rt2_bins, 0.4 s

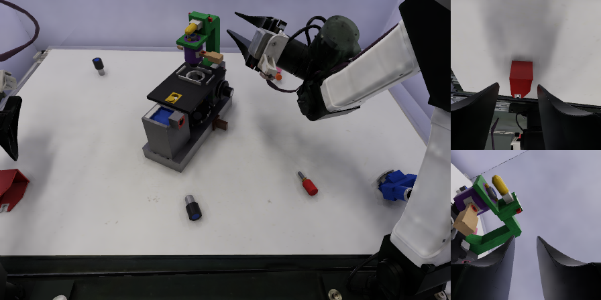R 439 -69 249, 37 89 27, 22 -37 90, 32. L 252 400 79, 4 2 -100, 17 -98 -2, 58. Camera -85 -25 483, 64 -4 -76, -3 -100 3

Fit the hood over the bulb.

0 128 128 128 128 128 128 164 128 128 128 128 128 128 89
